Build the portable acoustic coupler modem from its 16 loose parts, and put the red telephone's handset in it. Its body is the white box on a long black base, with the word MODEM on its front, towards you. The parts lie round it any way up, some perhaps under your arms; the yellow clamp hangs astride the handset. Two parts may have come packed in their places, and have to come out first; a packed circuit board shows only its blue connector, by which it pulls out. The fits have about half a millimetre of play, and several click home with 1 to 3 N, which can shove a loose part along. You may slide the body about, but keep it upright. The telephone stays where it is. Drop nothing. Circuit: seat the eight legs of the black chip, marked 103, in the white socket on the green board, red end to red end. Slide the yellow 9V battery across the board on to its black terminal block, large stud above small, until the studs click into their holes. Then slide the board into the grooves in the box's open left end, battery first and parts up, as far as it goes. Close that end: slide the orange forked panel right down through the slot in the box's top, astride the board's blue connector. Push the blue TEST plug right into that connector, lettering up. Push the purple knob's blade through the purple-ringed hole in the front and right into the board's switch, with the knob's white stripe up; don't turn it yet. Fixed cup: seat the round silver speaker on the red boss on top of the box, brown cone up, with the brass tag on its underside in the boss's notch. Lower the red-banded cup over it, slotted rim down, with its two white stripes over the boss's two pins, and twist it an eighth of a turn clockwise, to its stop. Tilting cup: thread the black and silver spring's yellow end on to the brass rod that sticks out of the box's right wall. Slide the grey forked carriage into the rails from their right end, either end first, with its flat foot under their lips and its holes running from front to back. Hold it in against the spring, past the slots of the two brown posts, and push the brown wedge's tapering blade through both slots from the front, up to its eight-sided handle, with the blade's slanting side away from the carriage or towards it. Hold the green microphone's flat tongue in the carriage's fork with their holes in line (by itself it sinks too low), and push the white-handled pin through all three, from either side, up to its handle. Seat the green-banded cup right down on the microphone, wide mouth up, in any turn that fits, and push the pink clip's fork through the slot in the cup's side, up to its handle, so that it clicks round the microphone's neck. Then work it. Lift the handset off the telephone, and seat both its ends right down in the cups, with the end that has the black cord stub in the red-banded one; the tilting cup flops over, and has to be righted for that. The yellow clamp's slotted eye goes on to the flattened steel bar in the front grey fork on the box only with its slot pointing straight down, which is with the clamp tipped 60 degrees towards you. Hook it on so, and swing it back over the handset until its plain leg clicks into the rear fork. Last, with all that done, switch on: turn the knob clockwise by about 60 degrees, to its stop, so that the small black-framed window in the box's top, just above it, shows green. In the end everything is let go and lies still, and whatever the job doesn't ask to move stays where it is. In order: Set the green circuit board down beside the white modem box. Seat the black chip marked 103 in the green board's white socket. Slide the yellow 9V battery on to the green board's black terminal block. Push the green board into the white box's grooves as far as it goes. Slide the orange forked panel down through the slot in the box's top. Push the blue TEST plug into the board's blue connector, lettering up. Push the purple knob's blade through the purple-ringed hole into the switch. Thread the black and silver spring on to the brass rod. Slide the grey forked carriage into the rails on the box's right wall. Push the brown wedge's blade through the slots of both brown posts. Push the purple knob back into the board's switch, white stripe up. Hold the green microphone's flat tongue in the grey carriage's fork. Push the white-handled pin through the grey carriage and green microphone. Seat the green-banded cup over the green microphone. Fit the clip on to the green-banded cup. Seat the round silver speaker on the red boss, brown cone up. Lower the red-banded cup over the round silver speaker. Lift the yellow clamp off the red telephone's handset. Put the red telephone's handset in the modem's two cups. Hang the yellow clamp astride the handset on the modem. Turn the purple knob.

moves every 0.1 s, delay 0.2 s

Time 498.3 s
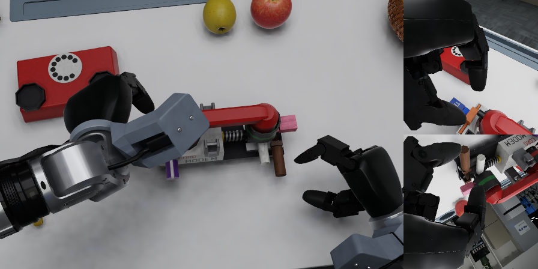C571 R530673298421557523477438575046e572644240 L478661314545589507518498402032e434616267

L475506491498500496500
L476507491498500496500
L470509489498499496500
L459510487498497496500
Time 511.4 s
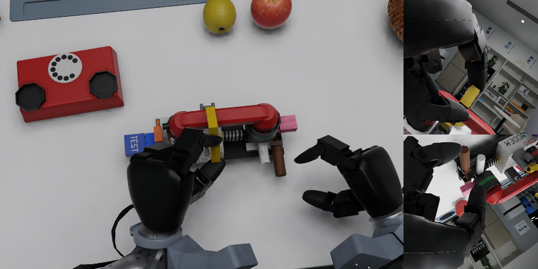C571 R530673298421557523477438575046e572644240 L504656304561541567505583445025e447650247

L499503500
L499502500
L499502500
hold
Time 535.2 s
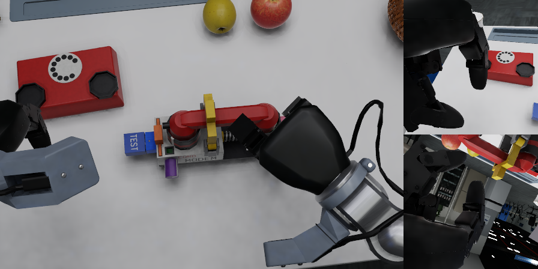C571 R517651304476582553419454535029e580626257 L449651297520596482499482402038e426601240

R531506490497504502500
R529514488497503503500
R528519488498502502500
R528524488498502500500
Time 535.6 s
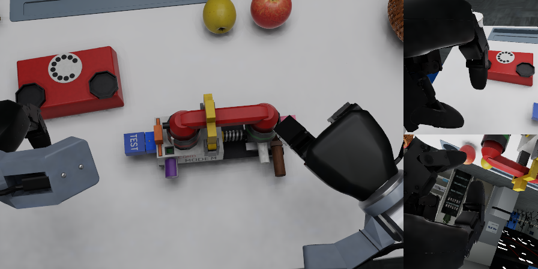C571 R529654301478584549423454544029e585616250 L449651297520596482499482402038e426601240

R525527487498502500500
R523530486
R517522489
R513519489
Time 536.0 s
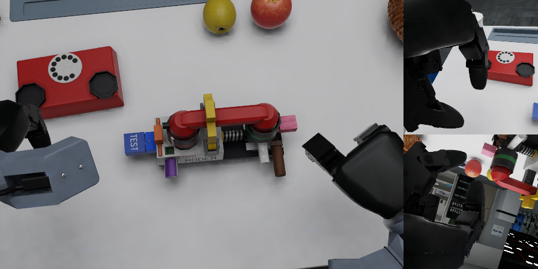C571 R537662298478585549425453548029e585614247 L449651297520596482499482402038e426601240

R511518489498499499500
R511519489
R509517490
R508514491
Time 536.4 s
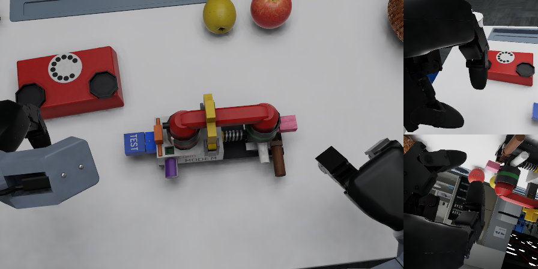C571 R542668296478585549426453548029e585616246 L449651297520596482499482402038e426601240

R507512491
R506511491
R505511491498499498500
R505511492
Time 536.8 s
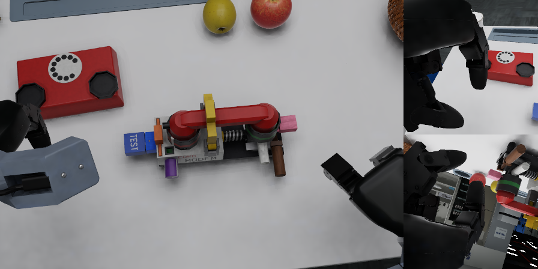C571 R543670295479584549426453548029e585617245 L449651297520596482499482402038e426601240

R505511492
R505509493
R503506493
R502504493
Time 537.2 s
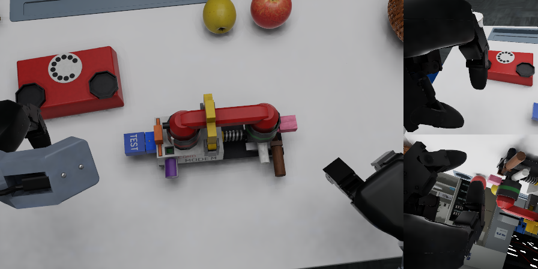C571 R544672294479584549426453549029e585618245 L449651297520596482499482402038e426601240

R502504493
R501504494
R501504494
R501503496
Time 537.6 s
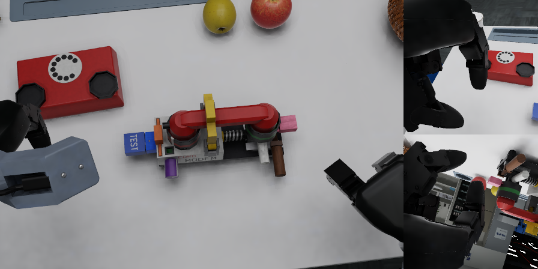C571 R544673293479585549426454549029e585618244 L449651297520596482499482402038e426601240

R502502497
R501501498
hold
hold
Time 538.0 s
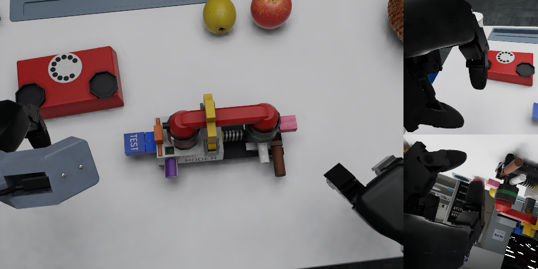C571 R545673293480586548425455549029e585618244 L449651297520596482499482402038e426601240

hold
hold
hold
hold
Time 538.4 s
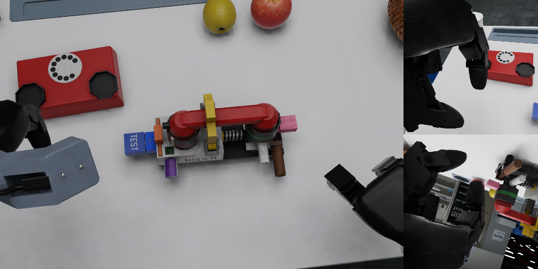C571 R545674292480586547425455549029e585618244 L449651297520596482499482402038e426601240

hold
hold
hold
hold
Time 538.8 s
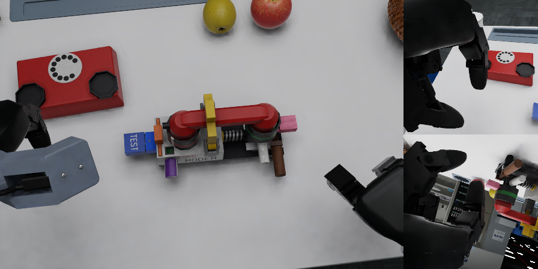C571 R545674292480586547425455549029e585618244 L449651297520596482499482402038e426601240

hold
hold
hold
hold
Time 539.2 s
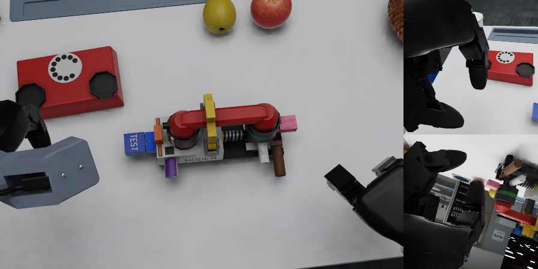C571 R545673292479586547425455548029e585618244 L449651297520596482499482402038e426601240

done
